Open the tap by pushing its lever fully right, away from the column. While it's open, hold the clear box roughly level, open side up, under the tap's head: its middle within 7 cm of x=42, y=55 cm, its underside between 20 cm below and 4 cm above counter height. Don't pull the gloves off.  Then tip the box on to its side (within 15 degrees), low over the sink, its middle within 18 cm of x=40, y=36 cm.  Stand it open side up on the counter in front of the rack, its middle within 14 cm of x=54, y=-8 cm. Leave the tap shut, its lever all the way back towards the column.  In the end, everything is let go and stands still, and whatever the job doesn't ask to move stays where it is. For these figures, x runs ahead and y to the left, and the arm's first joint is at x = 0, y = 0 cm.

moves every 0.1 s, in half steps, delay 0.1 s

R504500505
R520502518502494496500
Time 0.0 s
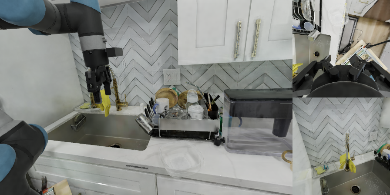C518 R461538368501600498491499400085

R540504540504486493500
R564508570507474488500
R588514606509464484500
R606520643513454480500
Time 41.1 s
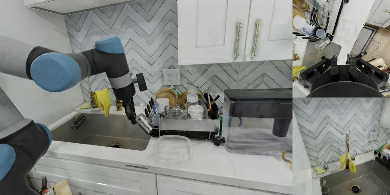C518 R480562382513596525515523404035

R478488511499494497500
R488496505
R494500503
R496502503
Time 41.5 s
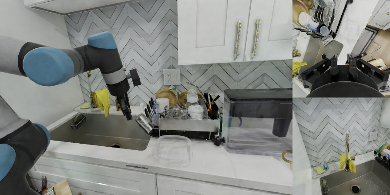C518 R478561383513596525517523404035

hold
hold
hold
hold
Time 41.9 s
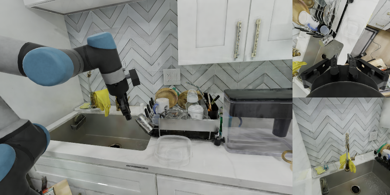C518 R478561384513596525518522404035

hold
R507500508500498500500
R524494536502490496500
R544490581507478492500
R566486641512464486500
R579488708518450480500
R580498777522436476500
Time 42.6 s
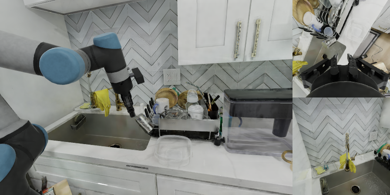C518 R483560394514595529528524407035

R560502734519448478500
R541518778521440478500
R521516710516456484500
R499534762521446482500
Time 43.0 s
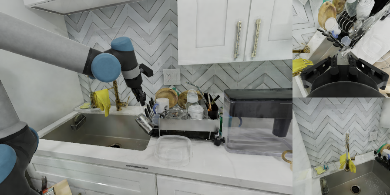C518 R491561425514591540551528419035

R492528701517458486500
R464548759520448484500
R465540700517460486500
R430562751522448485500
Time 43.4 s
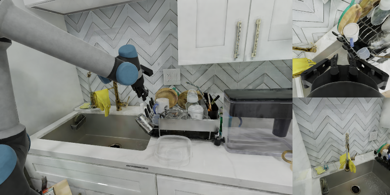C518 R489566452511586549567530432035

R439550693517460489500
R404570732520452488500
R372586749523448488500
R389572701519456490500
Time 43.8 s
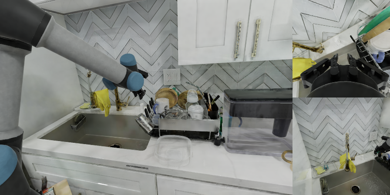C518 R480573479505582557580531449035

R369578700519456490500
R371574671518460492500
R388564637515468494500
R417546596512476495500
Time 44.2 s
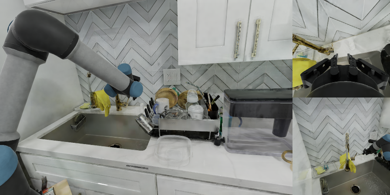C518 R465582502497577564589531466035

R449528559506486497500
R473514533504492497500
R487506516
R495502509
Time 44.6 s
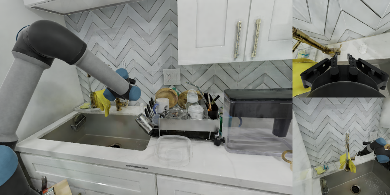C518 R459586508495575565591531472035

R497500505
hold
hold
hold
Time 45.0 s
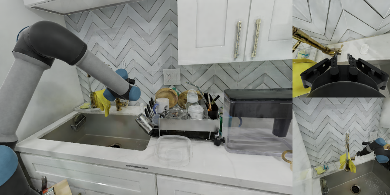C518 R458586509494575566591531473035

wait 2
R502502505
R502506513
R502508517
R504510523
R503510524
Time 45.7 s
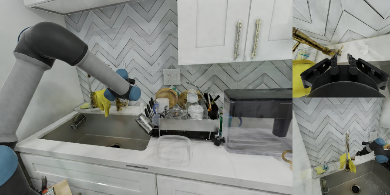C518 R459586511494575566591531473035

R504510523
R503510524
R503512524
R504512523
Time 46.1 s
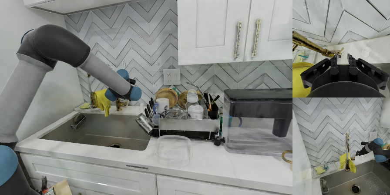C518 R459587514494575566591531473035

R503512524
R502512526
R503510524
R503512524
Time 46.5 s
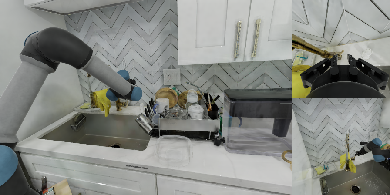C518 R459589517494575566591531473035

R503512524
R504512523
R500510525
R497508526
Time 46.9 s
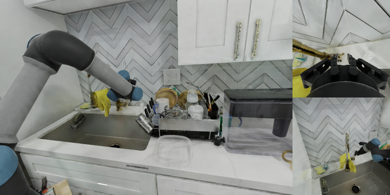C518 R460590520494575566591531473035

R489504524
R484500521
R483498514
R480496512
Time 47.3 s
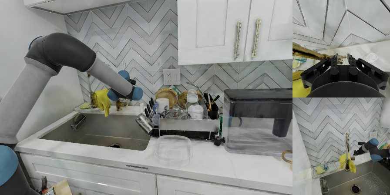C518 R458590523494575566591531473035

R478494511
R479492509
R477490508
R477488508
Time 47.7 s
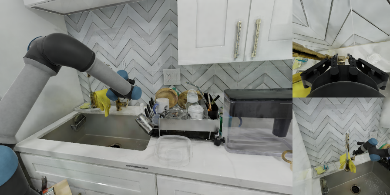C518 R456589524494575566591531473035

R477486508
R479482509
R480480507
R480480507
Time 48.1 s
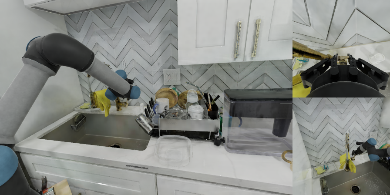C518 R454589525494575565591531473035

R481480505
R483482506
R483484506
R484484505
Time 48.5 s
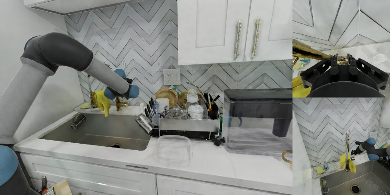C518 R452588525494575565591531473035

R484486505
R485486506
R486486504
R488488505
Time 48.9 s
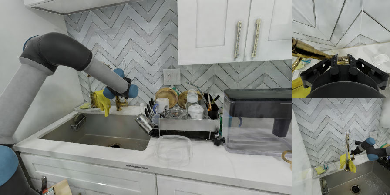C518 R451587526495575565591530472035

R486486504
R484486505
R484486505
R500500500
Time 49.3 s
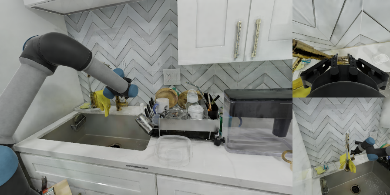C518 R451587526495576565591530472035

R500500500500500500500
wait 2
R509492496
R518484492
R514462458
R509436422
R505416391500500500524
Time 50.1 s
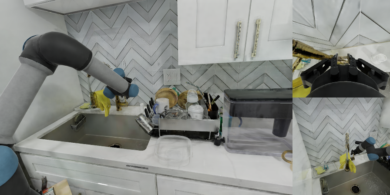C518 R452585524495576565591530472035

R504404368500500500524
R507400355500500500540
R508398349500500500540
R507420383500500500540
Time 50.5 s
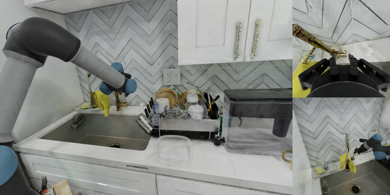C518 R453574508495576565591530472057

R504444418500502500528
R502466451500502500519
R501482473500502500510
R502490485500500500506
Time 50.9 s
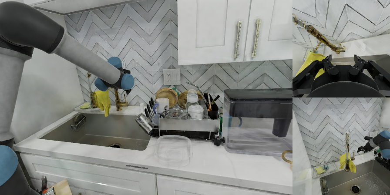C518 R453568499495576565591530472084

R502494492
R501494494
R501496498
hold
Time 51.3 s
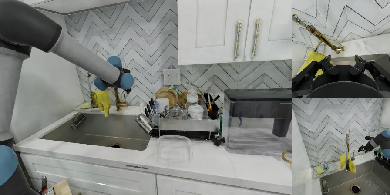C518 R453567498495576565591530472085

hold
hold
hold
hold
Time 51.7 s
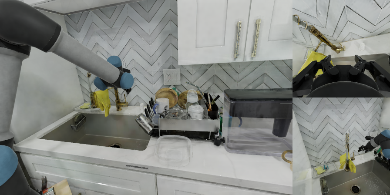C518 R453567498495576565591530472085

hold
hold
hold
hold
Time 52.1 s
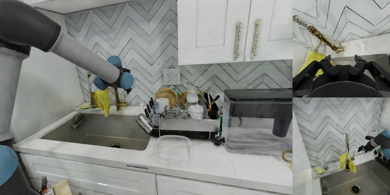C518 R453567498495576565591530472085

hold
hold
hold
hold
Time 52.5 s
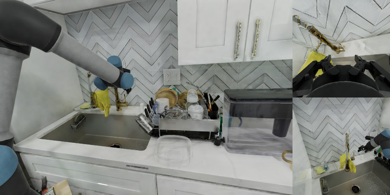C518 R453567498495576565591530472085

done
